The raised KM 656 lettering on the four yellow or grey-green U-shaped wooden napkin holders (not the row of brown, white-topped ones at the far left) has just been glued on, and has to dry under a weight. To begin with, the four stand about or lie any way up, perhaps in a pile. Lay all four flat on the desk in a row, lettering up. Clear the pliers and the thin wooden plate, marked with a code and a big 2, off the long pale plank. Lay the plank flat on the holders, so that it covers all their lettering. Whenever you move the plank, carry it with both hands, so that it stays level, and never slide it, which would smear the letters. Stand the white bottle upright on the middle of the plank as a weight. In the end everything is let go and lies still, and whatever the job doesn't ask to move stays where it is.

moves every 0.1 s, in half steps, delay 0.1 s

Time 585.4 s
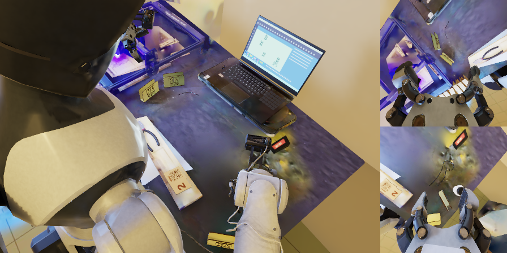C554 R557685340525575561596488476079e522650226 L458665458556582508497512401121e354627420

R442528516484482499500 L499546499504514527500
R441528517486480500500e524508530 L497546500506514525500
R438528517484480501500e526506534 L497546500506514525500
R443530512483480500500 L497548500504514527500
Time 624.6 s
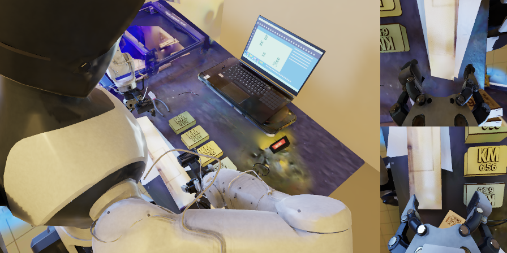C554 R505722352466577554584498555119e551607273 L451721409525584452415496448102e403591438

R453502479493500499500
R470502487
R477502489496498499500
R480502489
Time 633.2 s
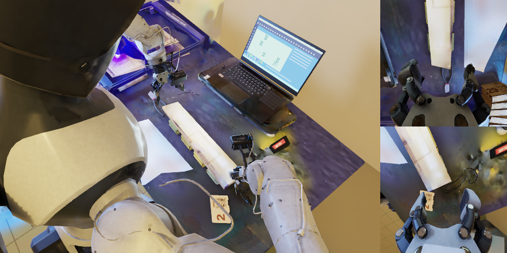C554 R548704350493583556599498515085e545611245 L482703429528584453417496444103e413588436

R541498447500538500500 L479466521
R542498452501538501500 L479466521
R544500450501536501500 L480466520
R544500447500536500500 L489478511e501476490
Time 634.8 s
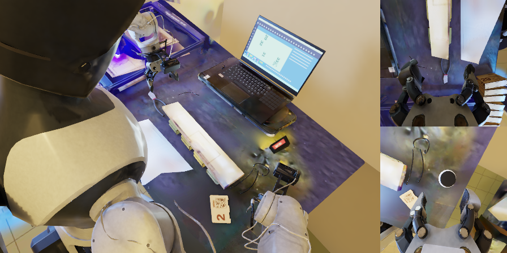C554 R574708324530582548586498449085e531621224 L476695434529583453418496443103e410581433

R506508491500508500500
R504508493500506500500
R503510492501506501500
R503508492
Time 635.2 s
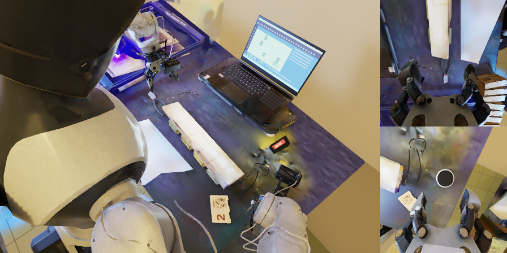C554 R575709323532582547584498446085e530621224 L476695434528584453418496444103e413580432

R503506494 Le516492493
R501504496 Le516492493
R500502497
hold
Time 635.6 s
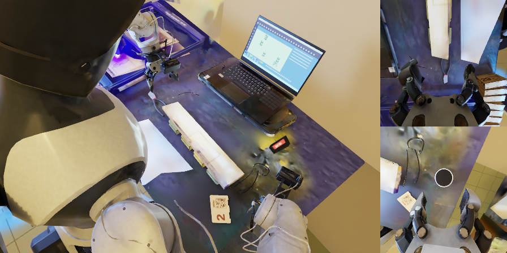C554 R575710322533582547583499444085e530621224 L476695434528584453418496444103e414579432

hold
R504516504499502501500
R507530510
R511542514
R513548515
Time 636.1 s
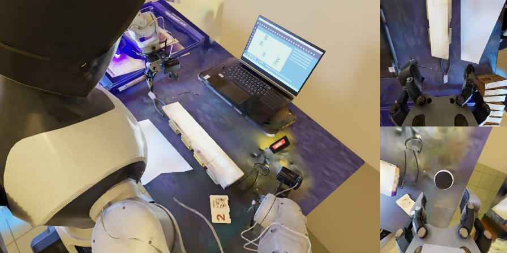C554 R577713323533582547583499444085e534620228 L476695434528584453418496444103e415578431

R514552517
R514552520
R510542516
R509530514
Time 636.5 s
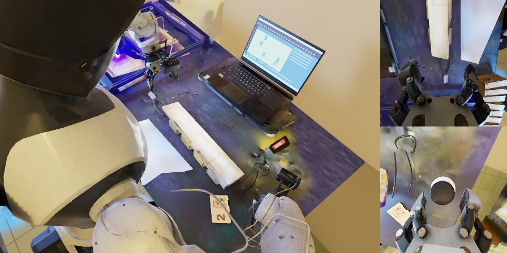C554 R580723327533583546582499443085e541618237 L476695434528584453418496444103e415578431

R504516510
R503506506
R501502504499500499460
R501502504499500499460
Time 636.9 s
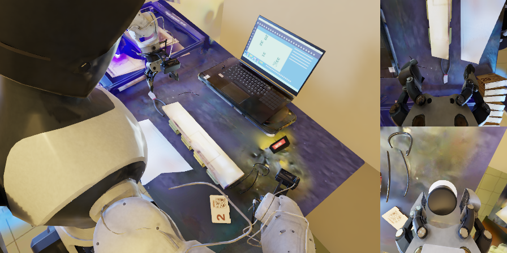C554 R580726328532583546583499444085e543619240 L476695434528584453418496444103e415578431

R500492506500500500474
R500484503500500500485e493504487
R503448503500500500485e481500468
R503418503503502500485
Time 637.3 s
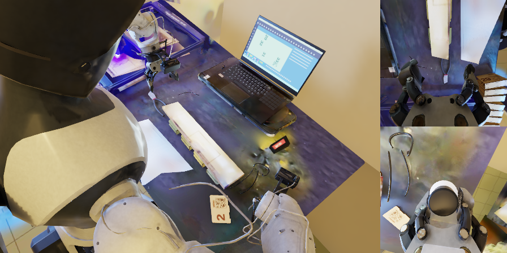C554 R580726328532583545583498444061e543619240 L476695434528584453418496444103e415578431

R507436510
R507472510
R503494503
R503496503
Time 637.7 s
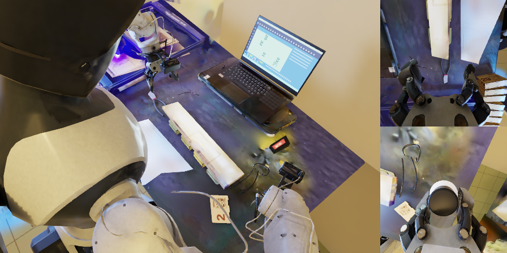C554 R580716328533583545582499443061e539618235 L476695434528584453418496444103e415578431

R503496503
R501496501
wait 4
R490488513500494500490
R479478524500488500490
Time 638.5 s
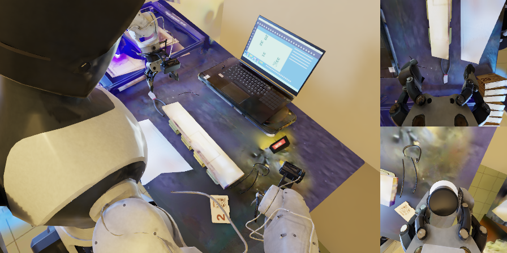C554 R580715329533583545582499443061e539618235 L476695434528584453418496444103e415578431

R465472541500484500490
R456474547500482500490
R451478553501480499490
R451484553500480500490
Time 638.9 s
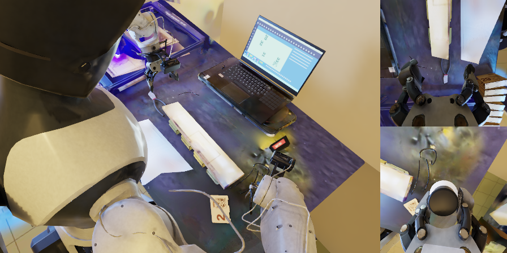C554 R573710337528583548588498453061e541616237 L476695434528584453418496444103e415578431

R451490553500480500490
R449494551500482500490e517504534
R447498551500482500490e519508535
R445500553499480501490
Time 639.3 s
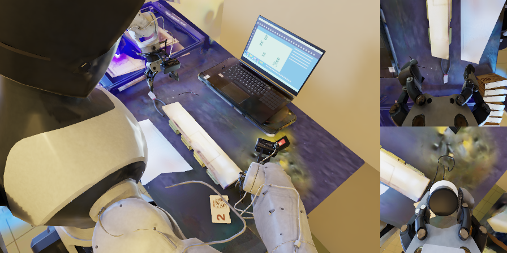C554 R563707348522583552593498464061e545615244 L476695434528584453418496444103e415578431

R447500551499480501490
R448500550500482500490
R448500550501482501490
R447498551500480503490
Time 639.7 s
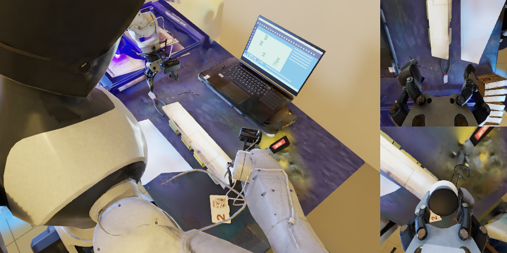C554 R552707358515583554597498477061e548615253 L476695434528584453418496444103e415578431

R449498551499480501490
R449498551500482500490e512514548
R448500550500482500490e509518548
R448500550499482501490
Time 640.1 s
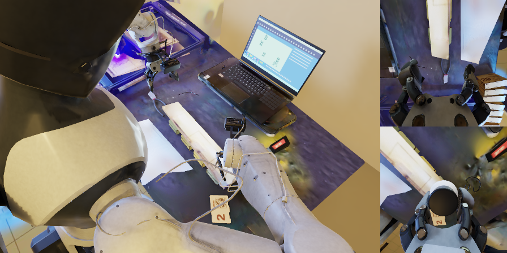C554 R542706369507583556600498490061e551615263 L476695434528584453418496444103e415578431

R448500550499480501490
R447498551501480501490
R448500550500482500490
R448500550499482501490
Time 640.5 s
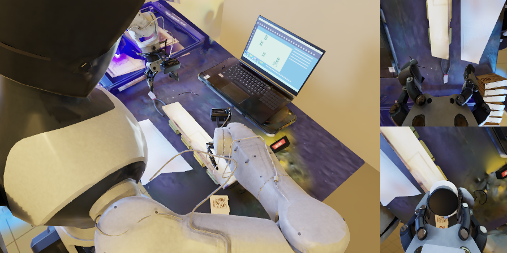C554 R532705378500583556600498502061e552616273 L476695434528584453418496444103e415578431

R448498550499482501490e497518554
R449498551500482500490e495522551
R447500551501482501490
R448500550500482503490
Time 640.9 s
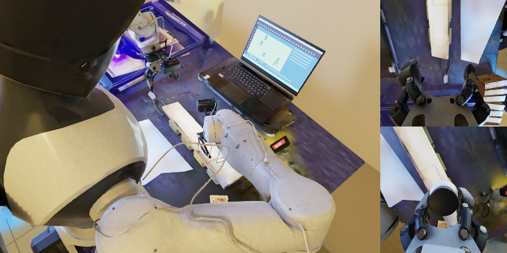C554 R520705390493583555599498517061e551619286 L476695434528584453418496444103e415578431

R455516545499484501490
R461530540500488500490
R475546520500494500490
R489554503
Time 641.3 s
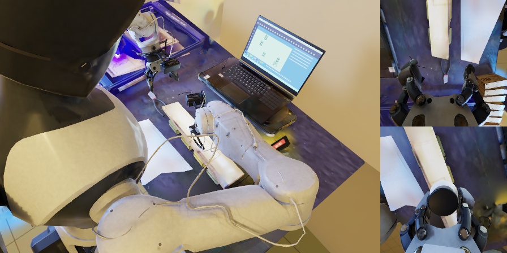C554 R512708398487583555597498526061e549621296 L476695434528584453418496444103e415578431

R499538496e497530503
R497518497e499520499
R497504500500500503516
R499500499500500500516
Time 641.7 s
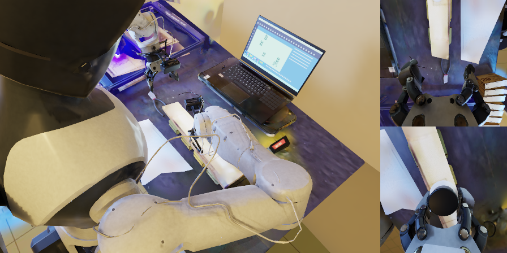C554 R511714398487583554596498527061e548625297 L476695434528584453418496444103e415578431

R500474500500500500512
R499450499
R501426499
R503416492
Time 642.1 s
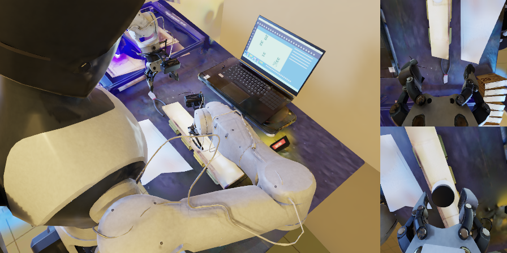C554 R511707398487583554596498527075e549622295 L476695434528584453418496444103e415578431

R511416477
R517422463e512480445
R520426455e511486438
R518428453
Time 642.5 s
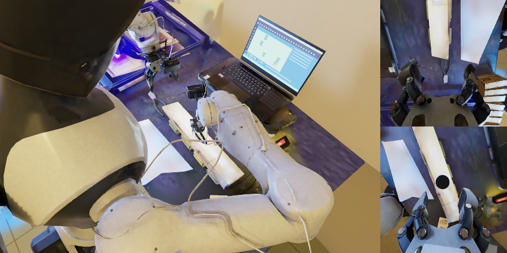C554 R514690392487583554596498527075e551616287 L476695434528584453418496444103e415578431

R511458472
R504488493
R497502497
R497502497
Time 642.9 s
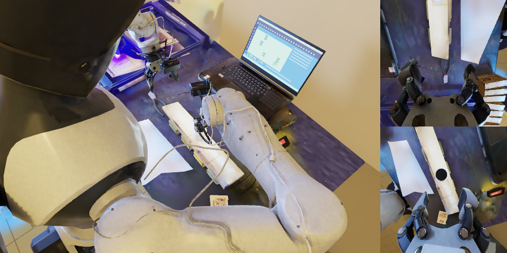C554 R516683388487583555596498526075e551613280 L476695434528584453418496444103e415578431

R497502497
R497502497
hold
hold
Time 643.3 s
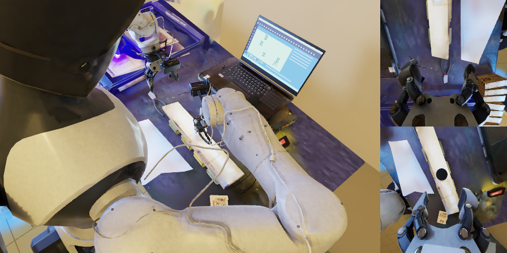C554 R515683388487583555596498527075e551613280 L476695434528584453418496444103e415578431

hold
hold
hold
hold
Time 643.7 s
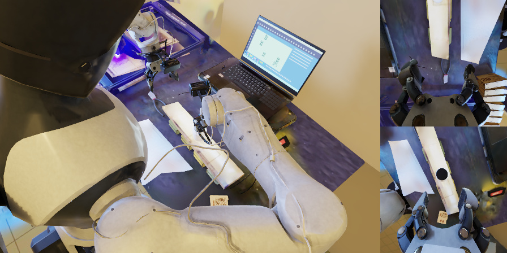C554 R515683388487583554596498527075e551613280 L476695434528584453418496444103e415578431

hold
hold
hold
hold
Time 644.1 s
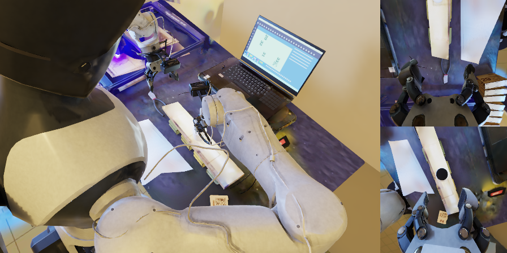C554 R515683388487583554596498527075e551613280 L476695434528584453418496444103e415578431

done
